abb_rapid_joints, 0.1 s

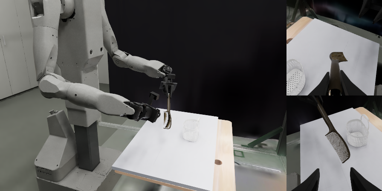R joints -7 -19 6 75 0 -9 73, 567 -166 244, 22 89 -41, 93 -31 -18, 44. L joints 13 23 -25 -82 8 21 51, 589 52 265, 28 -81 -50, -91 -40 13, 16. Torso joints -205. Base. Camera 845 -1145 715, -31 89 -34, 94 33 0
T_ROB_R: MoveAbsJ [-7.2,-19.4,5.6,75.1,0.2,-8.5,73.5], vmax, fine, tool0;
T_ROB_R: g_MoveTo 44.1;
T_ROB_L: MoveAbsJ [12.6,23.5,-25.3,-82.3,7.8,20.5,51.3], vmax, fine, tool0;
T_ROB_L: g_MoveTo 15.7;
Set_torso [-205.0];
Set_base [0.0,0.0,0.0];

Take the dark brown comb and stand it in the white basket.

T_ROB_R: MoveAbsJ [-6.9,-19.4,5.4,75.5,0.1,-8.8,73.2], vmax, fine, tool0;
T_ROB_R: g_MoveTo 45.3;
T_ROB_L: MoveAbsJ [8.1,22.4,-22.2,-87.9,6.7,27.2,41.5], vmax, fine, tool0;
T_ROB_L: g_MoveTo 0.0;
